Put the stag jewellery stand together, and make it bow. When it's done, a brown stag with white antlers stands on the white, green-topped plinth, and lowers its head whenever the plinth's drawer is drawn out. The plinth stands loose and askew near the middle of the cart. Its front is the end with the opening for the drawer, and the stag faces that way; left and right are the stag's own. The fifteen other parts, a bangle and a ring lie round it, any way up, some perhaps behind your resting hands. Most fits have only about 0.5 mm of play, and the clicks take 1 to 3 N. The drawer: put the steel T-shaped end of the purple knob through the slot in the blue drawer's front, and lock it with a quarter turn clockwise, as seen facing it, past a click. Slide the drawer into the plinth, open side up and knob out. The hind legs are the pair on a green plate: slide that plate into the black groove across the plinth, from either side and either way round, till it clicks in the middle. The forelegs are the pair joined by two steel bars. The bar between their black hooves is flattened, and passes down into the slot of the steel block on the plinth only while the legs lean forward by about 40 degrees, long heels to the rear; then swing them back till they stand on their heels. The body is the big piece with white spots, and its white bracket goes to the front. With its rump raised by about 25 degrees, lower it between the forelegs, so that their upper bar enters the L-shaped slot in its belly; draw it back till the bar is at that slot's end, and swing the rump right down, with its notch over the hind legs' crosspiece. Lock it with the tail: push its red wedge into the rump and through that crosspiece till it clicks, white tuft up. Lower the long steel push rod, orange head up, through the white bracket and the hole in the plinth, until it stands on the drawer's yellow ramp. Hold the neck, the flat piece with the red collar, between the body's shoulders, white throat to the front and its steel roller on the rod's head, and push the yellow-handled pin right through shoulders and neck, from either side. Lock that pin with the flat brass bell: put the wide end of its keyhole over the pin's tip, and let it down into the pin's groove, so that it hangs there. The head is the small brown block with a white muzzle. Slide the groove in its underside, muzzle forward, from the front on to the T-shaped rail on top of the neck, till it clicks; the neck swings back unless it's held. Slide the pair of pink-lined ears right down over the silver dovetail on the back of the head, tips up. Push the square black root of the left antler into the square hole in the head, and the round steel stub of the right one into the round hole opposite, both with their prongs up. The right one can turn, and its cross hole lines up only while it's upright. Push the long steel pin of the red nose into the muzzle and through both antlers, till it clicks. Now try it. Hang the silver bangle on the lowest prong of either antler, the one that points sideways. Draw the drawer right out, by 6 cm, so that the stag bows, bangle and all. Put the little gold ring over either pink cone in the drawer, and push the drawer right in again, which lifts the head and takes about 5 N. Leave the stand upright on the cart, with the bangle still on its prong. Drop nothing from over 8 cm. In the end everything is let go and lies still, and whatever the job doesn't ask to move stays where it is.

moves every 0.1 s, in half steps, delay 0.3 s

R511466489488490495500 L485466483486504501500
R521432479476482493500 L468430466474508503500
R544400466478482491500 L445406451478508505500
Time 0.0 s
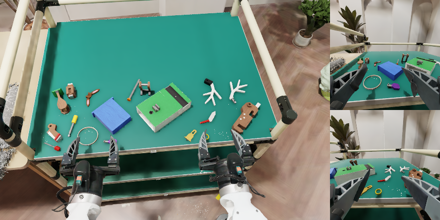C560 R537669332490512599599503510086e554647189 L451666325500511599600499500085e453647182

R550402457478482491500 L439418441480508503500
R555410453477480489500 L434432432480508503500
R557412453479480489500 L430436432480508505500
R542440472486488491500 L446456453484506505500
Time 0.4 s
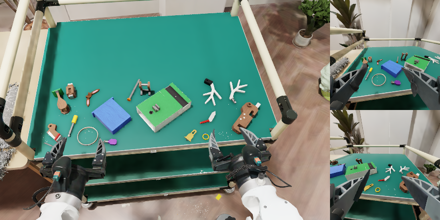C560 R542658326479529593598502521086e563646187 L444655318505528596600499495085e447645177

R523470491492494494500 L469472474488504505500
R508488496494494496500 L485486485490504503500
R506488498496496496500 L486484491494502502500
R504492496496496498500 L488488491496502502500
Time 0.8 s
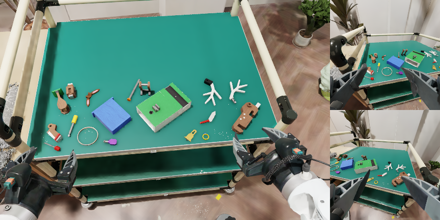C560 R551645319471544585595501533086e576643188 L433646306510542590599499489085e438642173

R504490496496496500500e528490508 L490488491496502502500
R506492498496498498500e532488508 L490490491494502502500
R506492498496498496500 L490490491494502502500e466490502
R502494498 L492490496e468488498
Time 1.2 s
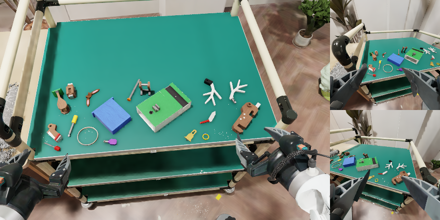C560 R551644318468548582593501536086e580642190 L431644304511547588599500488085e434641174

R502494500 L494496498
hold
hold
hold
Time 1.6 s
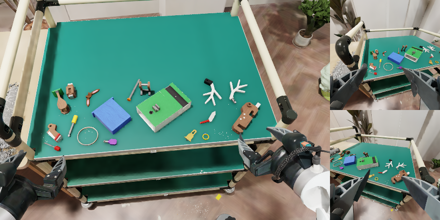C560 R552643317468550580593500537086e584640192 L430643303512550586599500487085e429640174

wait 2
L497460478512508495500
L492422456525516491500
L485410445524518493491
L487410447522518493491
L494404454522520493495
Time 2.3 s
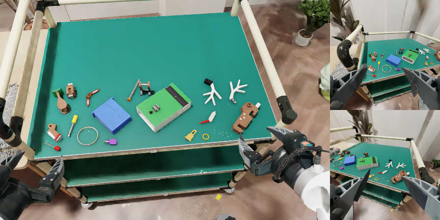C560 R552642317468550580593500537086e584640192 L430637300518543588598498481085e429638171

L500404458522522493500e485480481
L519414479514526497489e449482509
L534430498502530502489
L545456522494532508494
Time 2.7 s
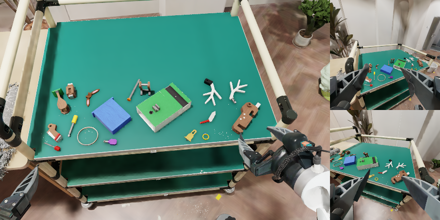C560 R552642317468550580593500537086e584640192 L430617290534526590594496465077e427633163

L546484539487530513500
L548508545479528515488e388438578
L544516544477526515488e392420578
L540528542475524517493
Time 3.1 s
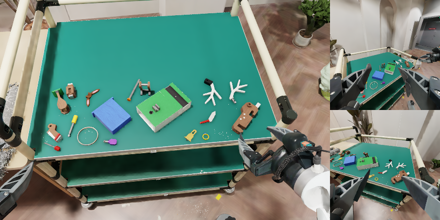C560 R552642317468550580593500537086e584640192 L438605290552527581584497446066e412628171

L536530542473522519500
L534532542475520519489e425372584
L532532544477518517489e434330579
L528542546485510513494
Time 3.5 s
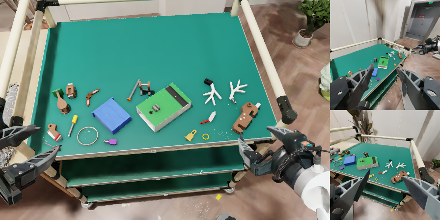C560 R552642317468550580593500537086e584640192 L447609299562546564573494432055e392613187

L523544551497502510500e499490564
L535542552e517550563
L543540548502502500491
L540540546502502500491
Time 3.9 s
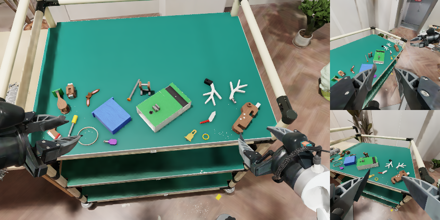C560 R552642317468550580593500537086e584640192 L454617307563559551567492426044e383593203

L540542544502504498495
L538544546
L538546544502502500500e524524545
L540546544e524518545
